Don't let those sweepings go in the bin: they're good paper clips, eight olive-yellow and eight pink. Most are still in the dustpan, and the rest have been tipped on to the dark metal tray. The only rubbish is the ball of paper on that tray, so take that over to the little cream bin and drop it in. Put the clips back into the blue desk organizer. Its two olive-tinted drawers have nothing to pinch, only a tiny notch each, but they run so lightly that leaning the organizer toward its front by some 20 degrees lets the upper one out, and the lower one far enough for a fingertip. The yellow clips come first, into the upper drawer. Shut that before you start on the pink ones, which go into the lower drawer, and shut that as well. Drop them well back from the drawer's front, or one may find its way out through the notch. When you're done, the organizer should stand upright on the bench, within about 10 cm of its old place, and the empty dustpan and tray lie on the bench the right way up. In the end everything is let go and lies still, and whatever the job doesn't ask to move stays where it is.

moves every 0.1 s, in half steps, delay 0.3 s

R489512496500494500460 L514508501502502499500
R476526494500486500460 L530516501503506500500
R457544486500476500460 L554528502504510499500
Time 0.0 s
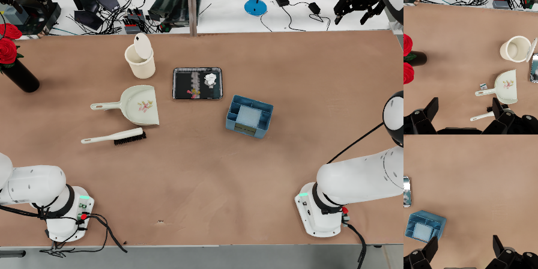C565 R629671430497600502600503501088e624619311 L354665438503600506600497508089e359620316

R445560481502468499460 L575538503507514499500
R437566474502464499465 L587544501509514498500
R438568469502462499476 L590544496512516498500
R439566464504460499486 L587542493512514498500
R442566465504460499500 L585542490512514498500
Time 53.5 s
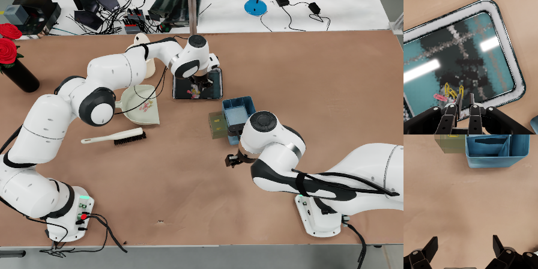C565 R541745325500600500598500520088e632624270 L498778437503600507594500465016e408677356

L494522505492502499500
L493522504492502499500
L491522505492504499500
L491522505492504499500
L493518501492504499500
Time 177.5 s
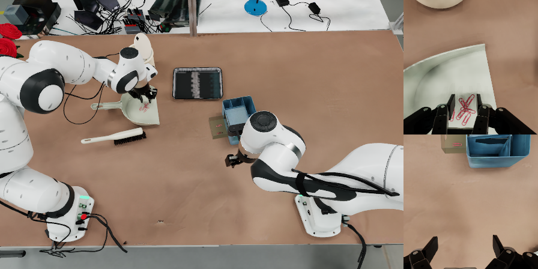C565 R541745325500600500598500520088e632624270 L428785422498600499600502496039e383640346

L503496497
L503496497
L503496497
L502496499
hold
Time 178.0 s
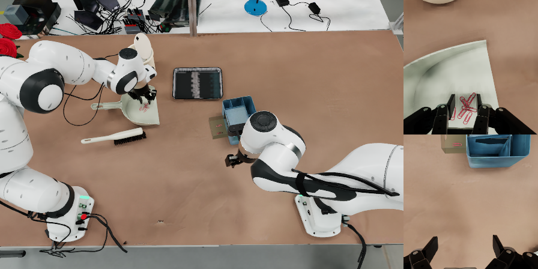C565 R541745325500600500598500520088e632624270 L428786421499600498600501495039e383640346

hold
hold
hold
hold
hold
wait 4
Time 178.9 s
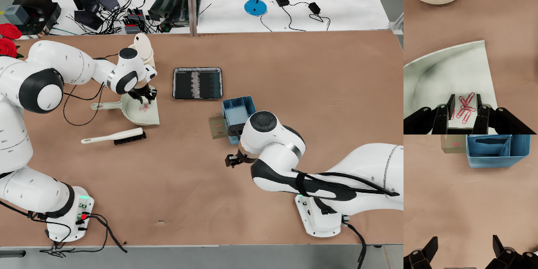C565 R541745325500600500598500520088e632624270 L428785421499600498600500495039e383640346

L500504497
L503506497
L503508497
L503510500
L503514500
L503516503
L503518503
L504520505
L504522505
L504524505
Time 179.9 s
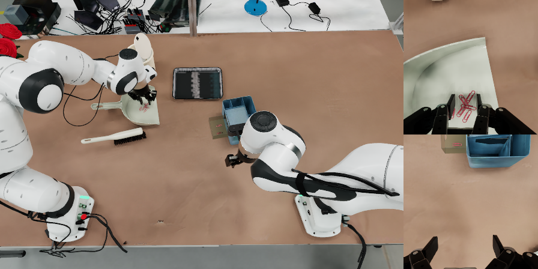C565 R541745325500600500598500520088e632624270 L428786420499600498600501494039e383640346

L505522506
L504520507
L505518509
L505518509
L505516509502500499461
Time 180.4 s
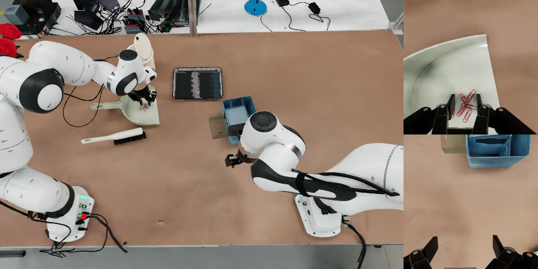C565 R541745325500600500598500520088e632624270 L428787419499600497600501494039e383640346

L505514509502500499461
L505512509502500499464
L501512507500500500475
L499512506500500500485
L499512506500500500493
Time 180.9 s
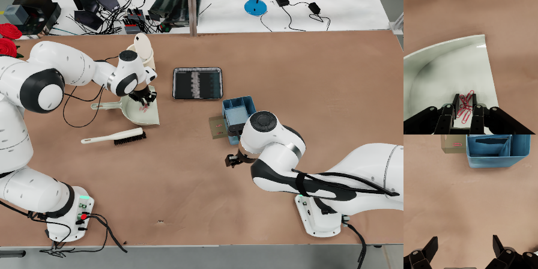C565 R541745325500600500598500520088e632624270 L428787419500600498600500494020e383640346

L499504506500500500493
L501496507500500500493
L500492516
L502486524
L501478533
L502472537
L503456532
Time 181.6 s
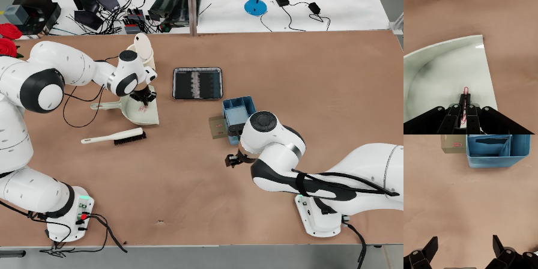C565 R541745325500600500598500520088e632624270 L428787420500600499600500495007e383640346

L502440524
L501448514
L499460506
L499476498
L499486496494502502493
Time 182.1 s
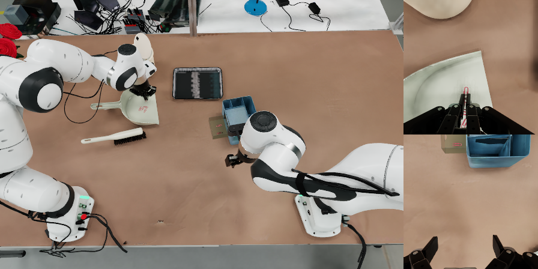C565 R541745325500600500598500520088e632624270 L429782426501600501600499495007e382640346

L499490498
L500494500
hold
hold
hold
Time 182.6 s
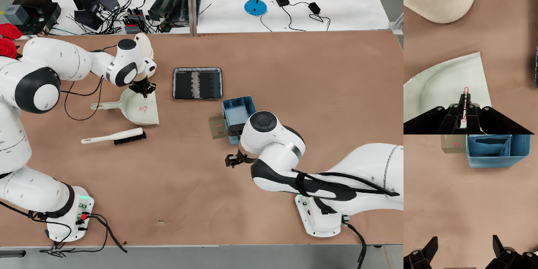C565 R541745325500600500598500520088e632624270 L429778426500600499600500495007e382639345

hold
L515486493502504499493
L533470486502508499493
L553460477503514497493
L565454469505518496493
L573464466507524496493
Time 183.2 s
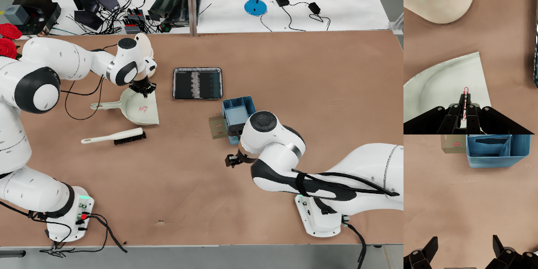C565 R541745325500600500598500520088e632624270 L430777426500600498600500493007e382638344

L576476460507530496493
L575490456507534496493
L574500457510536497493
L573504460512538495493
L574506464513538494493
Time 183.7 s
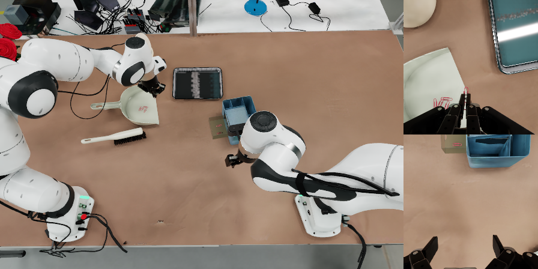C565 R541745325500600500598500520088e632624270 L444770420504600500598496480007e383636341

L576508466513538494493
L578510469515538493493
L581514469515538493493
L584516470514538491493
L585518468514538491493
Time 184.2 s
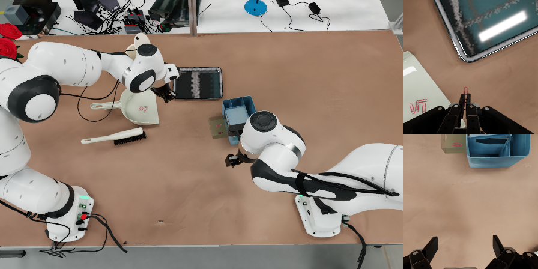C565 R541745325500600500598500520088e632624270 L459769412507600502590494457007e386636339

L587520470514536491493
L589518473514536491493
L592518473514536491493
L595516476512538490493
L597518477512538490493
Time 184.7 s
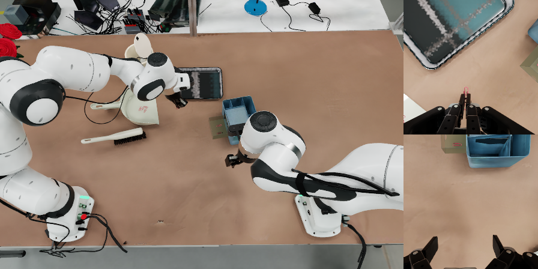C565 R541745325500600500598500520088e632624270 L474769404512599505577494437007e389637338

L599518478512538490493
L600518477512538490493
L602518476511538491493
L602518476511536491493
L603520474512536490493
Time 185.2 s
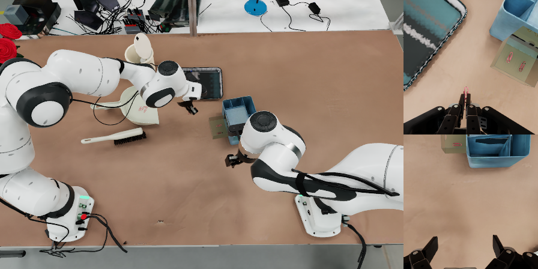C565 R541745325500600500598500520088e632624270 L489768397518598506560494420007e393639339

L600520477511534488493
L578520485508526491493
L569520489508524491493
L562518493506520492493
L559518493508520494493
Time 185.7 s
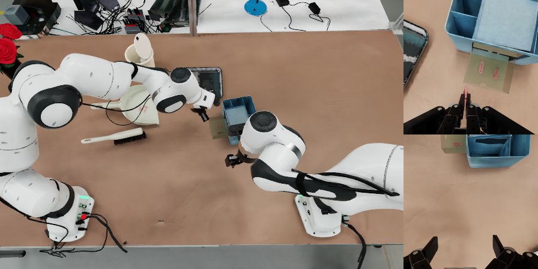C565 R541745325500600500598500520088e632624270 L504768390523597506540496408007e398643340

L556518493508516494493
L546518493506512495493
L540518495506510495493
L536518496505510493493
L534518498505510493493
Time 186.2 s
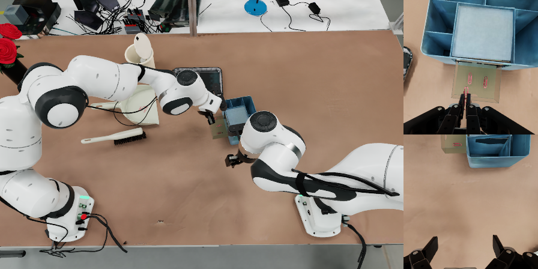C565 R541745325500600500598500520088e632624270 L512769388526596505529498404007e401647342

L536518496505510493493
L536518496505508493493
L534518498505508496493
L528518500505506496493
L524518501505504496493
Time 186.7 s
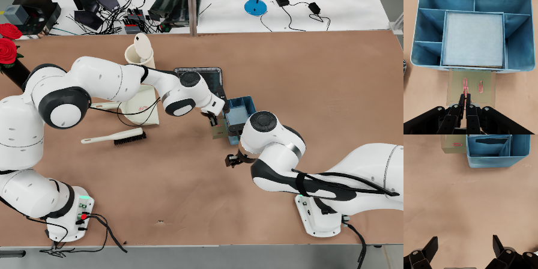C565 R541745325500600500598500520088e632624270 L516769386528596505523498403007e402648342

L520518502
L517516502
L517516502
L515514503
L511512504
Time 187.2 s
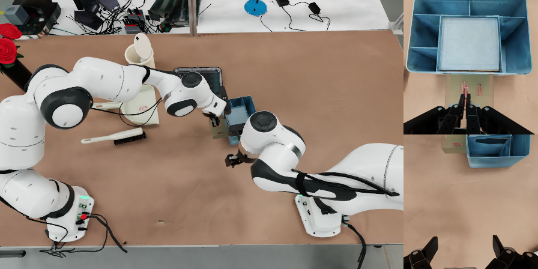C565 R541745325500600500598500520088e632624270 L518769386528596505521499402007e403649343

L507508505
L502502506
L498498504
L497496503
L496496501
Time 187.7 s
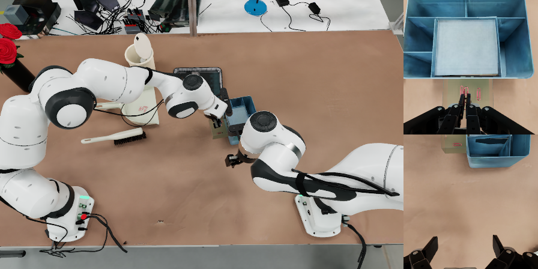C565 R541745325500600500598500520088e632624270 L520771385530595505519499402007e404651344

L494496499
L496496498
L496496498
L496496498
L496496498
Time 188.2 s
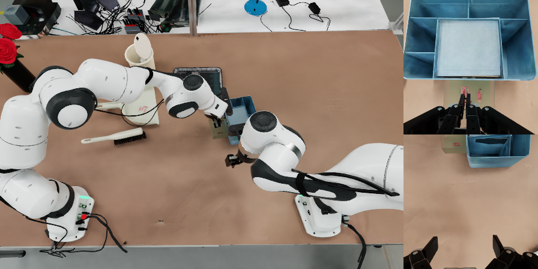C565 R541745325500600500598500520088e632624270 L520771386530595506520500402007e405652344

L496496498
L496498498
L496498498
L494500499
L495500497
L495500497
L495502497
L495502497
L496500498
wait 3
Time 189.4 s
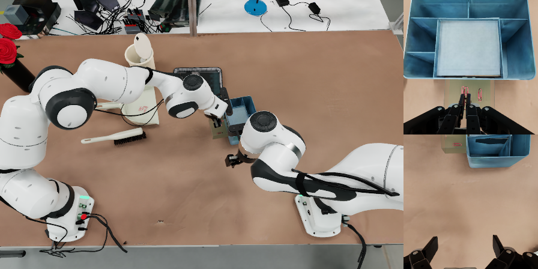C565 R541745325500600500598500520088e632624270 L520771386530595506520500402007e405651343

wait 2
L499520498
L497540500
L499558498
L503570497499498498493
L510558497
L514540499
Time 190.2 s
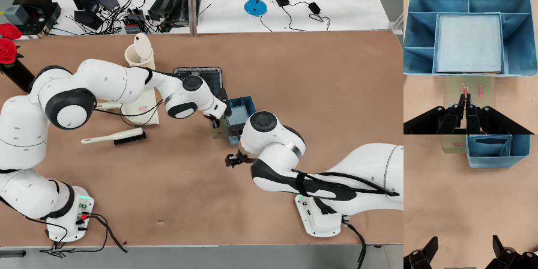C565 R541745325500600500598500520088e632624270 L518773386529596506520500402007e405651343

L517522502499500496514
L519510505501500494510
L519508505501500494510
L517508504
L515484503
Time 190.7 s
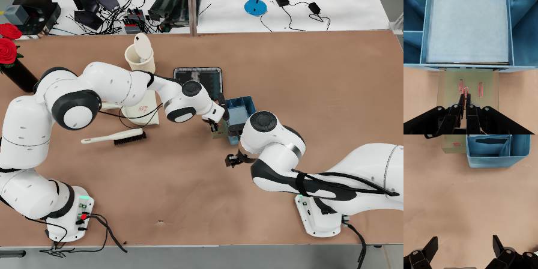C565 R541745325500600500598500520088e632624270 L517780385528596506521500402012e406654344

L513458503
L492444509498494501500
L466436512495490504500
L433452516494482508500
L406470515490478510500
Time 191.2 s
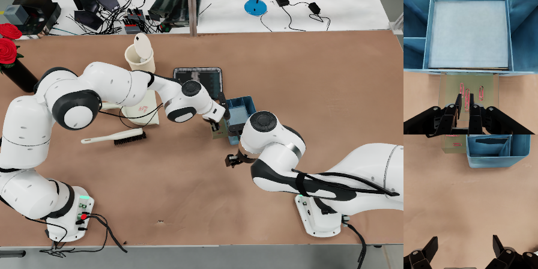C565 R541745325500600500598500520088e632624270 L519778386530595507522500402017e406654344

L390488511489476512500
L384496508487474513500
L384498508487474513500
L384496508489474515500
L384494508490474513500
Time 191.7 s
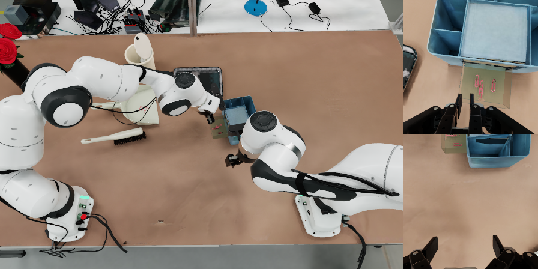C565 R541745325500600500598500520088e632624270 L510773392528596509533499406017e401649343

L387494508490472513500
L386494506490472513500
L389494507489472512500
L389494507489474512500
L389494507489474512500
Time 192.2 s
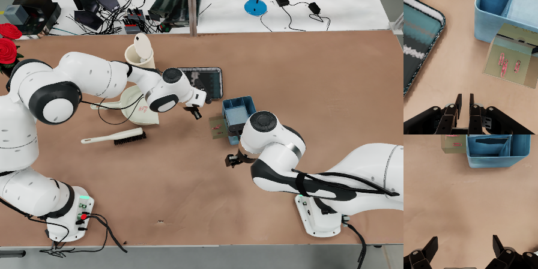C565 R541745325500600500598500520088e632624270 L492775398521597508548497413017e395644343

L390494505489474512500
L392494504489474512500
L393492503489474512500
L393492503489472512500
L393492503489472512500
